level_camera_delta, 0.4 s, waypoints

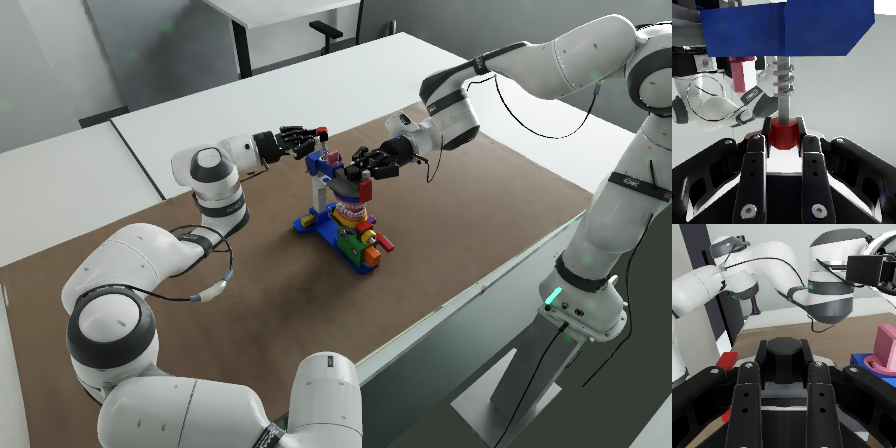R 41 595 769, -80 1 -60, -59 13 79, 29. L -35 551 864, 93 -3 37, -37 10 92, 26. Camera 868, 0 70 71, 100 0 0

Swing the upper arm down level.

R500500500500500500471 L500506500499500501474
